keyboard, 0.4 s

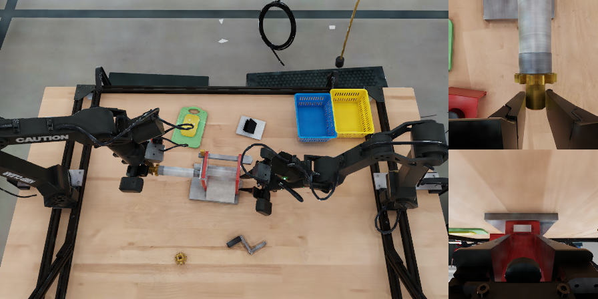R 47 985 336, -81 58 10, -12 0 -99, 32. L -203 909 352, 25 97 -4, -11 -1 -99, 16. Camera 1028, -1 91 41, 100 1 0

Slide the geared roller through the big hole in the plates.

R> x1 L> d6 s1 x16
